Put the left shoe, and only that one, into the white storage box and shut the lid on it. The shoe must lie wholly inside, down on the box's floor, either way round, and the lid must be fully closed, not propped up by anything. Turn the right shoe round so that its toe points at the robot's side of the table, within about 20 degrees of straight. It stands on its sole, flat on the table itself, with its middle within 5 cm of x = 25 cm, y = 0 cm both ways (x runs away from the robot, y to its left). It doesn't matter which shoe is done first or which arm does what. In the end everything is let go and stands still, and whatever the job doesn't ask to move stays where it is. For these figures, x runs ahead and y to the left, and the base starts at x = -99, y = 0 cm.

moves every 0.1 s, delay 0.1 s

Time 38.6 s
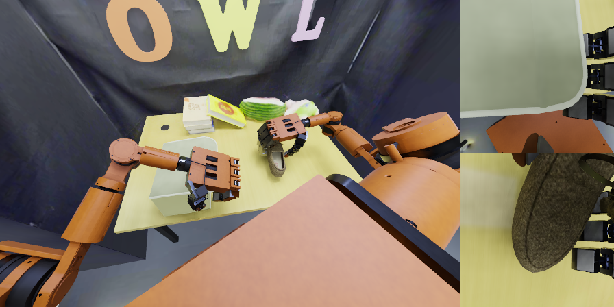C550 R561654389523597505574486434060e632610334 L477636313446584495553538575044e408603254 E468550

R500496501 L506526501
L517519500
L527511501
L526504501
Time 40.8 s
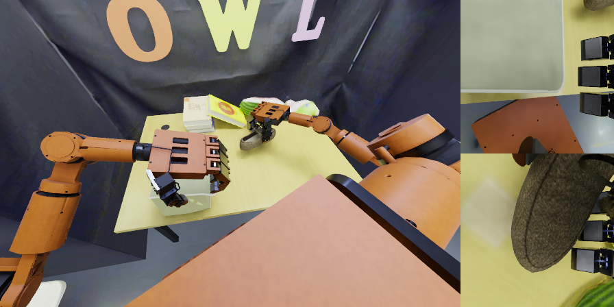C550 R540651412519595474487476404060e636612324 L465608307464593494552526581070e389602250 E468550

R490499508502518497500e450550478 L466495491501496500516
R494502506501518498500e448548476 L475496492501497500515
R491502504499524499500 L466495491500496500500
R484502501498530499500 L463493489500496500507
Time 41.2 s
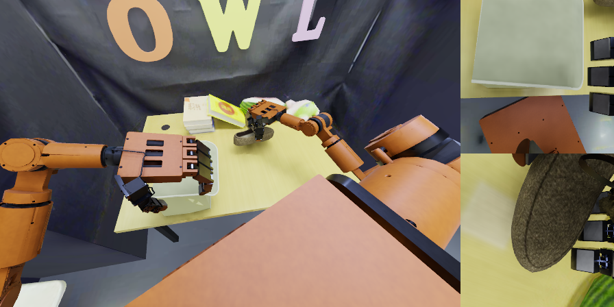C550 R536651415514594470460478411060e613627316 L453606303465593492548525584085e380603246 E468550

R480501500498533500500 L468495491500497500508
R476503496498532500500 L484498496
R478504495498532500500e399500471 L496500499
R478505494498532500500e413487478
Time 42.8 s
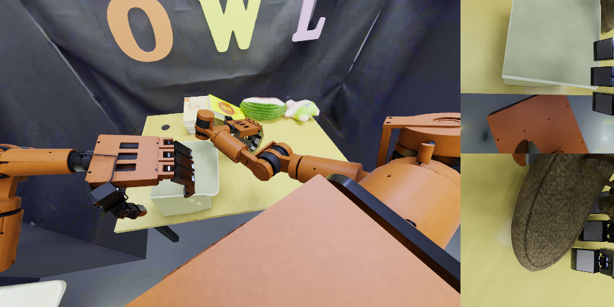C550 R507665412465592481409472530060e525605327 L444604301465593491545525585092e374604242 E468550

hold
hold
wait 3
R499499500
R499498500500500501518
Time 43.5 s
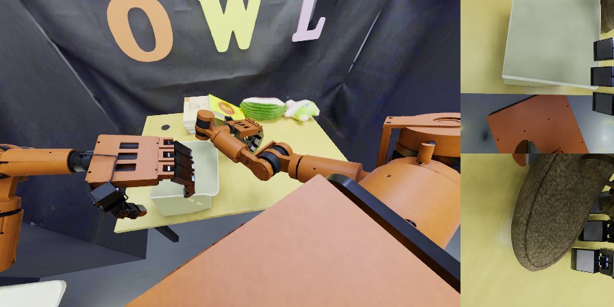C550 R507665412465592481409472530060e525605327 L444604301465593491545525585092e374604242 E468550

R499498500500501501518
R498498499500501500517
R498498499499500500512
R499488500500500500508
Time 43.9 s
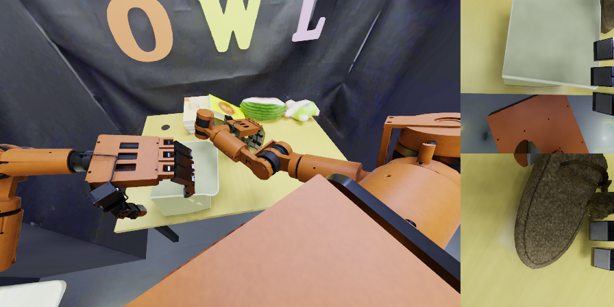C550 R507664413465592481409471531090e525605327 L444604301465593491545525585092e374604242 E468550

R499479499
R504467497500498500500e508512496
R508459495500496499500e512518495
R513452494502495499500
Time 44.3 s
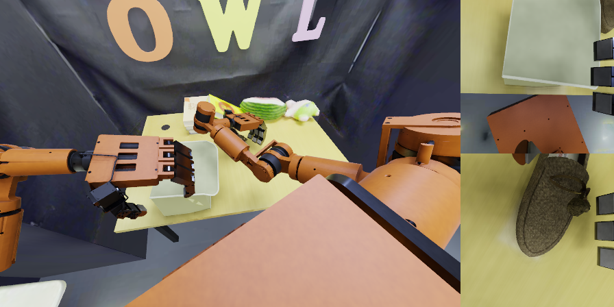C550 R508650411466592480408472528094e527608326 L444604301465593491545525585092e374604242 E468550

R520450492501494499500
R517461494501496499500
R511473495501497499500
R505487497e509504508
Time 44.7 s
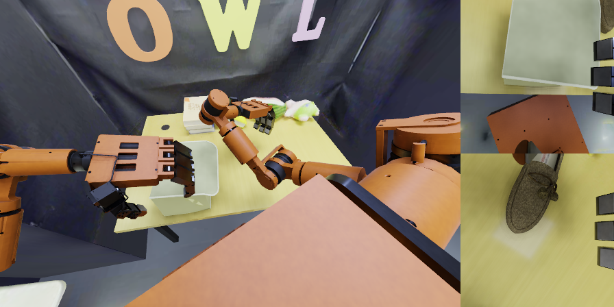C550 R515633408470593478406474521094e531613324 L444604301465593491545525585092e374604242 E468550

R501497500e507502509
hold
hold
hold
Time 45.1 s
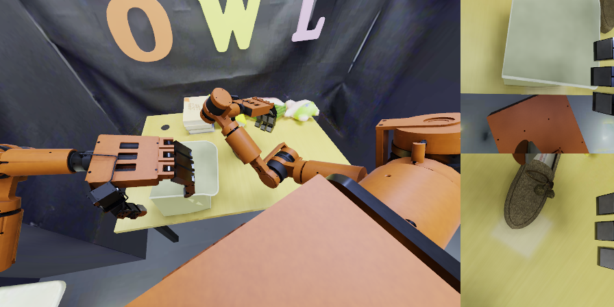C550 R516632408470593479406474520094e533614325 L444604301465593491545525585092e374604242 E468550

hold
hold
hold
hold
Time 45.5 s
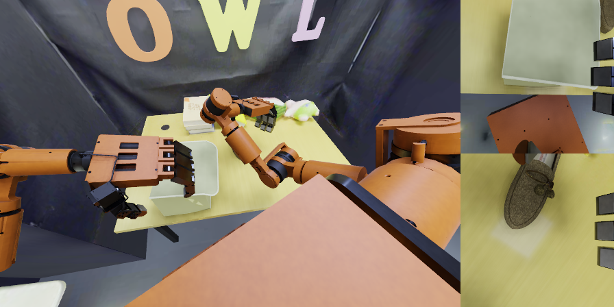C550 R516632408470593479406474520094e533614325 L444604301465593491545525585092e374604242 E468550

hold
hold
hold
hold
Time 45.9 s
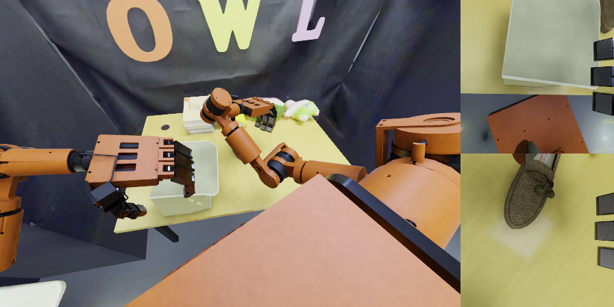C550 R516632408470593479406474520094e533614325 L444604301465593491545525585092e374604242 E468550

hold
hold
hold
hold
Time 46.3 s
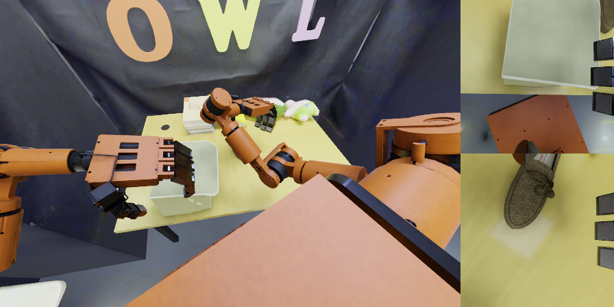C550 R516632408470593479406474520094e533614325 L444604301465593491545525585092e374604242 E468550

done
